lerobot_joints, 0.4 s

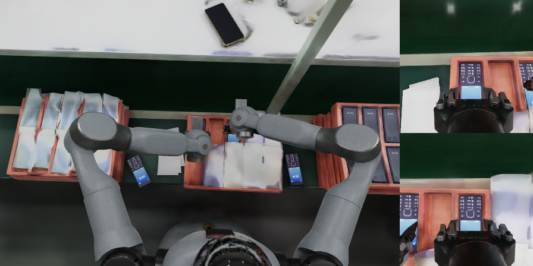R joints -159 -66 92 89 156 -18 56, 502 -83 50, 18 0 -98, 0 -100 0, 56. L joints 155 64 -81 -102 -148 -7 -52, 496 68 51, 43 -1 -90, -1 -100 0, 58. Camera 79 53 1328, 31 1 -95, 3 -100 0
{"right_j1.pos": -158.6, "right_j2.pos": -65.5, "right_j3.pos": 91.7, "right_j4.pos": 89.3, "right_j5.pos": 156.0, "right_j6.pos": -17.6, "right_j7.pos": 55.6, "right_grip.pos": 55, "left_j1.pos": 155.1, "left_j2.pos": 64.2, "left_j3.pos": -80.7, "left_j4.pos": -101.8, "left_j5.pos": -147.7, "left_j6.pos": -6.7, "left_j7.pos": -51.6, "left_grip.pos": 57}

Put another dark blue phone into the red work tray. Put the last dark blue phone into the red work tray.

{"right_j1.pos": -156.9, "right_j2.pos": -65.0, "right_j3.pos": 92.1, "right_j4.pos": 90.7, "right_j5.pos": 157.3, "right_j6.pos": -17.9, "right_j7.pos": 56.9, "right_grip.pos": 53, "left_j1.pos": 153.4, "left_j2.pos": 63.6, "left_j3.pos": -81.1, "left_j4.pos": -103.3, "left_j5.pos": -148.7, "left_j6.pos": -5.9, "left_j7.pos": -52.4, "left_grip.pos": 55}
